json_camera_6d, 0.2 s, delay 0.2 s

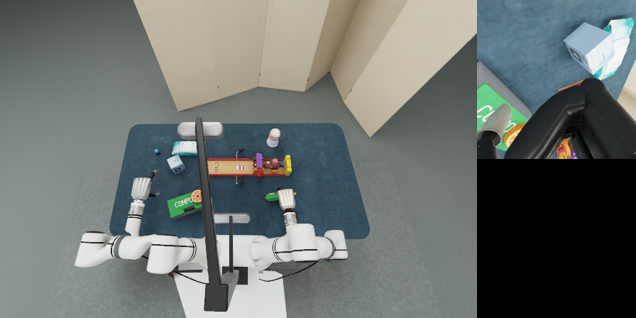R 237 212 1250, -29 8 95, -13 -99 5, 55, tips -20 89 127, -33 139 146, -32 80 87, -42 81 67, -56 83 55. L -418 127 1126, 39 -7 92, -1 -100 -7, 103, tips -1 69 141, 8 164 142, 18 80 84, 35 78 77, 50 82 63. Camera 1260, -2 -43 -90
{"right": {"position": [0.237, 0.212, 1.250], "rotation": [-0.948, 0.109, -0.299, -0.129, -0.991, 0.046], "gripper": 0.055, "thumb": [-0.020, 0.089, 0.127], "index": [-0.033, 0.139, 0.146], "middle": [-0.032, 0.080, 0.087], "ring": [-0.042, 0.081, 0.067], "little": [-0.056, 0.083, 0.055]}, "left": {"position": [-0.418, 0.127, 1.126], "rotation": [-0.920, -0.023, 0.392, -0.006, -0.997, -0.073], "gripper": 0.103, "thumb": [-0.001, 0.069, 0.141], "index": [0.008, 0.164, 0.142], "middle": [0.018, 0.080, 0.084], "ring": [0.035, 0.078, 0.077], "little": [0.050, 0.082, 0.063]}}

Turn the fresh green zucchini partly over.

{"right": {"position": [0.235, 0.212, 1.258], "rotation": [-0.947, 0.115, -0.301, -0.135, -0.990, 0.046], "gripper": 0.028, "thumb": [-0.020, 0.091, 0.125], "index": [-0.034, 0.134, 0.145], "middle": [-0.032, 0.080, 0.087], "ring": [-0.042, 0.081, 0.067], "little": [-0.056, 0.083, 0.055]}, "left": {"position": [-0.418, 0.127, 1.126], "rotation": [-0.920, -0.023, 0.392, -0.006, -0.997, -0.073], "gripper": 0.103, "thumb": [-0.001, 0.069, 0.141], "index": [0.008, 0.164, 0.142], "middle": [0.018, 0.080, 0.084], "ring": [0.035, 0.078, 0.077], "little": [0.050, 0.082, 0.063]}}
